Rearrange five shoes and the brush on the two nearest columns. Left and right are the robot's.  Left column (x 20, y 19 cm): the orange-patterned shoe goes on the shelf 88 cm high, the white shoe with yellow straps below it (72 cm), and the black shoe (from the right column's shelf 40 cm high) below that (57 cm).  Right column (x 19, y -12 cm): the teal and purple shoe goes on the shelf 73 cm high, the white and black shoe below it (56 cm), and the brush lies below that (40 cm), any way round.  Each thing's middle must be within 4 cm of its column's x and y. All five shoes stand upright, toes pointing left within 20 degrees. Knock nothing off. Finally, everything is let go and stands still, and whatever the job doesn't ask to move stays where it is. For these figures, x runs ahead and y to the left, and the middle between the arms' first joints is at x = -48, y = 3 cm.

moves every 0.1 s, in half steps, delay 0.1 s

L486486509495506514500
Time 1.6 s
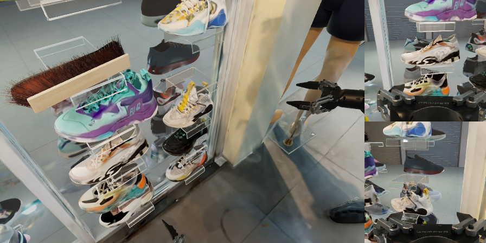C545 R580603385421529553556502583104e687611272 L475638300450526583586503551104e563616163

L471474519490512527500
L456460527486518539500e393506484
L448454531484520545500e379502486
L445448534486522549500
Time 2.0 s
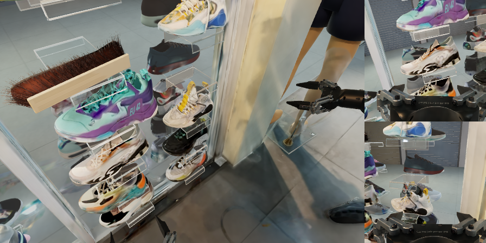C545 R580603385421529553556502583104e687611272 L469633304453523585588524542104e550617162

L445450534486520549500
L441452534486518549500
L444450536488518551500
L443450535490518552500
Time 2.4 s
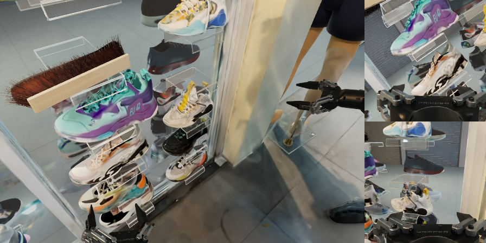C545 R580603385421529553556502583104e687611272 L460624310458517589580554527104e531617161

L445454534488516551500
L443454538488514551500
L445452542490516552500
L440452548491514553500
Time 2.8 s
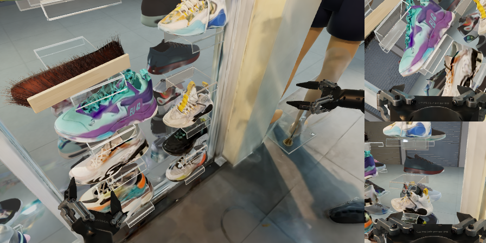C545 R580603385421529553556502583104e687611272 L450614317464509593557581513104e512613164

L435454552492512551500
L435454569494512550500
L430454583495510551500
L440464590497506535500
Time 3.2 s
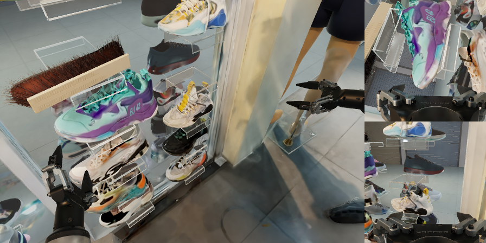C545 R580603385421529553556502583104e687611272 L437603330473502596519598503104e495610176

L451478588498504520500
L471490578500502510500
L477496565
L486502549
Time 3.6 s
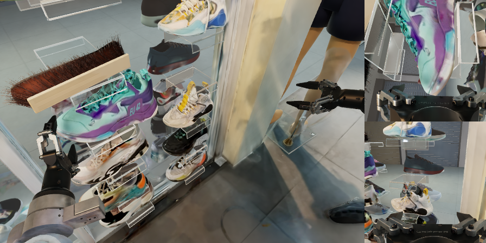C545 R580603385421529553556502583104e687611272 L429599346475499597505600502104e486611192

L487500538
L490500520
L497500508
hold
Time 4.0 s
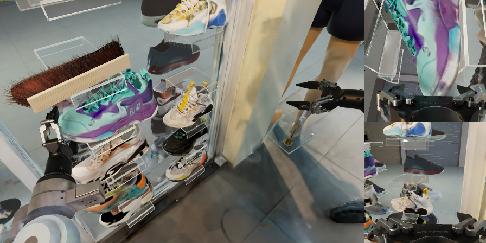C545 R580603385421529553556502583104e687611272 L427599352475499597505600503104e485613199

hold
hold
L506504502500500500467
L510504503500500500467
L510502503500500500460
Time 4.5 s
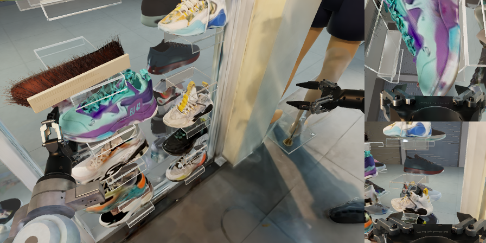C545 R580603385421529553556502583104e687611272 L427599352475499597505600502097e485613199

L504502501500500500460
L502502501500500500460
L500500500500500500460
L500500500500500500460
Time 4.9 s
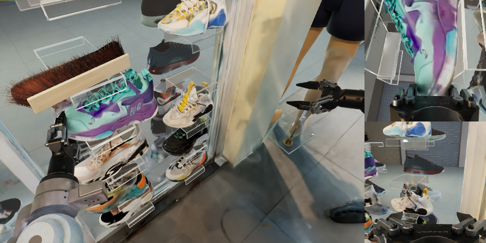C545 R580603385421529553556502583104e687611272 L428599353475499597505600502052e485613199

L500500500500500500460
L500500500500500500460
L508488503497500508490
L515476506493500512490
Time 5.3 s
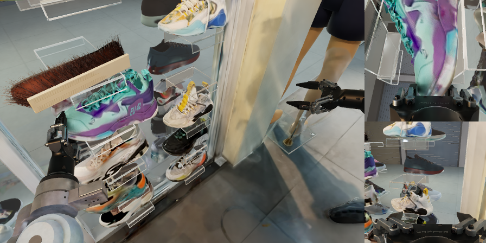C545 R580603385421529553556502583104e687611272 L428599353474499597504600502051e485613199

L529468514494500515490
L541464522494502515490
L555468533497500510490
L558466540501498506490
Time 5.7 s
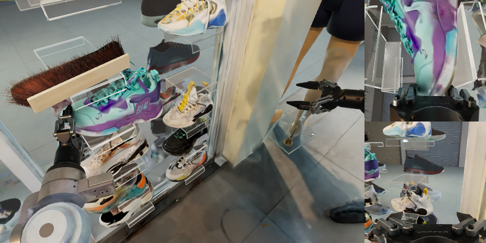C545 R580603385421529553556502583104e687611272 L432596356473503596495600496051e484612200

L558474540503498500490
L548478532
L529484518
L511486508
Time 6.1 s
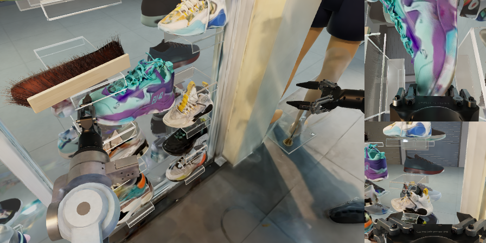C545 R580603385421529553556502583104e687611272 L442594362472503596494600495051e485614205

L499486502
L500486500
L500488500
L500488500
L500488500
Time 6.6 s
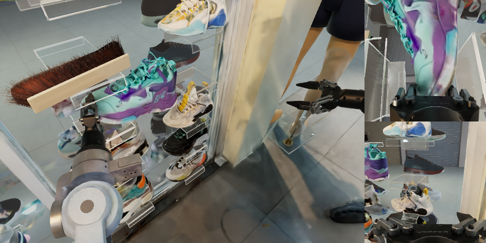C545 R580603385421529553556502583104e687611272 L443593363472503596494600496051e485614206

L500490500
L498494499
hold
hold
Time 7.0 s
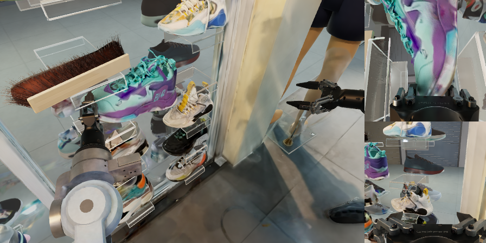C545 R580603385421529553556502583104e687611272 L443592363472502596494600496051e485614206

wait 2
L517502515502498497490
L533506526505498494490
L558512540504498491490
L561512545504496491490
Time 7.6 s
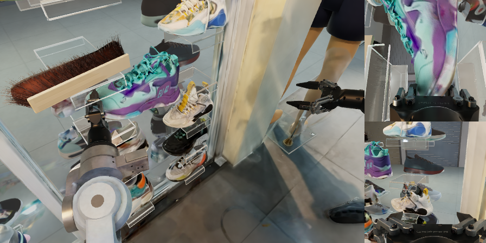C545 R580603385421529553556502583104e687611272 L445592365470501596496600498051e486616208

L569514548502496494490
L567514547502496497490
L567512547502496497490
L569512548504494495490
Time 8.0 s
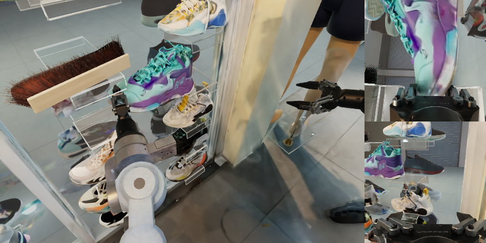C545 R580603385421529553556502583104e687611272 L456595373466500594501600501051e492621217

L566514548505494494490
L567520547506496492490
L563518546504496495490
L566516545501496496490
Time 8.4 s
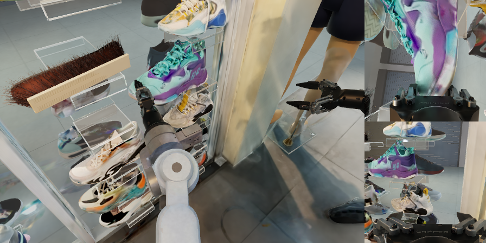C545 R580603385421529553556502583104e687611272 L468596382462497592505600505051e500626227

L565508547501496498490
L561502545
L550504536499498502490
L539504528
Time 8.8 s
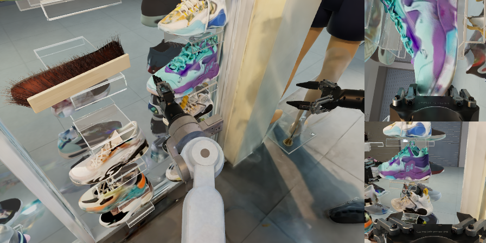C545 R580603385421529553556502583104e687611272 L481598391458497591507600506051e507628237

L523504516
L510502507
hold
hold
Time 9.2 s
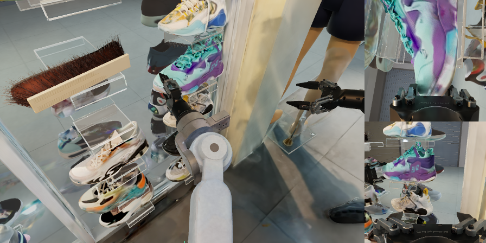C545 R580603385421529553556502583104e687611272 L484599394458497591507600506051e509628240

hold
hold
hold
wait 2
L500500500500500500540
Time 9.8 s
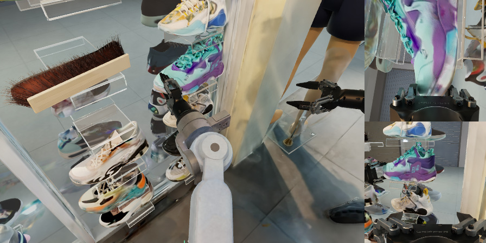C545 R580603385421529553556502583104e687611272 L485599394458497591506600506051e509628240

L500500500500500500540
L500502500500500500540
L498508499498500499529
L498508499498500499515
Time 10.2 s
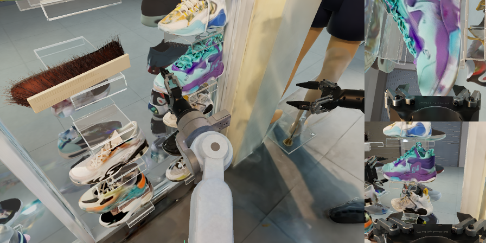C545 R580603385421529553556502583104e687611272 L485598394458497591506600506091e509628240

L498508499498500499507
L498506499
hold
hold
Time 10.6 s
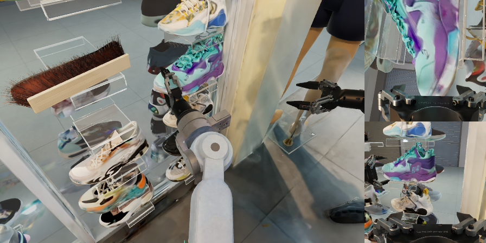C545 R580603385421529553556502583104e687611272 L485598394458497591506600506101e509628240

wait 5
L510500480
L519500460
L537504433
L550508415
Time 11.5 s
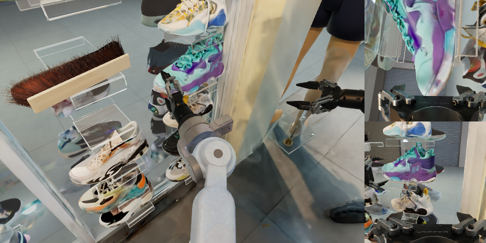C545 R580603385421529553556502583104e687611272 L486599389457498590507600505101e510629235

L549532419
L547552433499504502500e552526419
L536590457499506502500e560524428
L524616473498506499500
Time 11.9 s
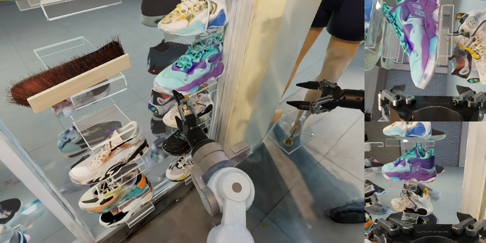C545 R580603385421529553556502583104e687611272 L495607375459497591505600506101e515633220

L510638497496504499487
L504640515494504501487
L495620541494504501490
L486598557494504501500
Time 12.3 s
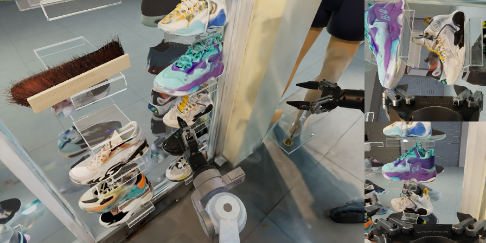C545 R580603385421529553556502583104e687611272 L497628374462497593505600505092e521635214

L476556574
L470534582
L470510575e465480579
L473502564e456476567
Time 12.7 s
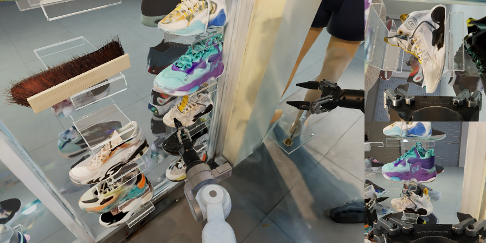C545 R580603385421529553556502583104e687611272 L494642387464500593505600502089e522635227

L482496551
L489496542
L496498522
L500498507e487494508
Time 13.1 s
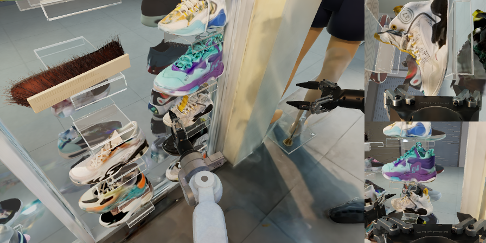C545 R580603385421529553556502583104e687611272 L489643397464500593505600502089e516631237

L502496501e487496501
L503494502
L503494502
L503494502
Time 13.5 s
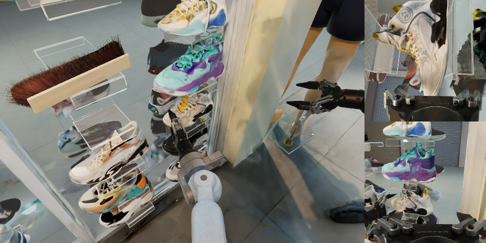C545 R580603385421529553556502583104e687611272 L489643398464500593505600502089e515631238

L503494502
L502496501
hold
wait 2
L504500501500500500462
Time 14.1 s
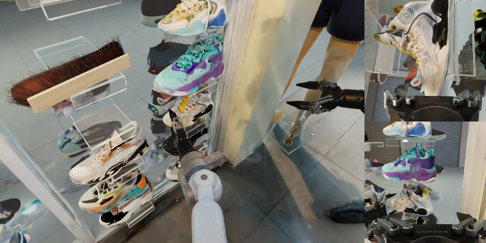C545 R580603385421529553556502583104e687611272 L489642398464500593505600502089e515631238

L507502500500500500462
L507502500500500500460
L503502500500500500460e490496500
L501502498500500500460e490496500
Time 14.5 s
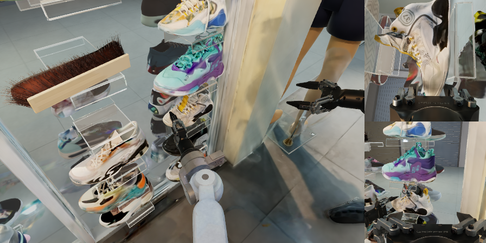C545 R580603385421529553556502583104e687611272 L490642398464499593505600502044e515631239

L500498500500500500462
L499494502500500500465
L499496502500500500465
L500496500502500501465
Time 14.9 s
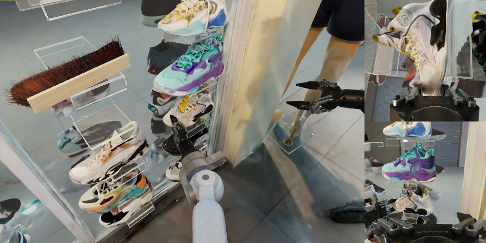C545 R580603385421529553556502583104e687611272 L490643398464500593505600502035e514630238

L502480501497500508490
L505468504489500515490
L517460515487500518490
L528462523487502518490
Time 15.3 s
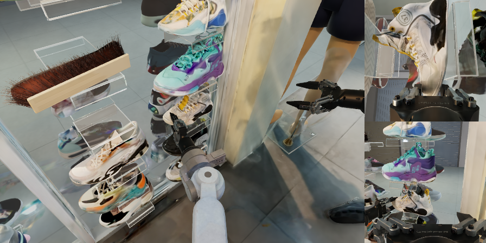C545 R580603385421529553556502583104e687611272 L490641398463502593500600498035e512629238

L537472527491502516490
L539478528495502511490
L542490523494502508490
L541492518495500506490
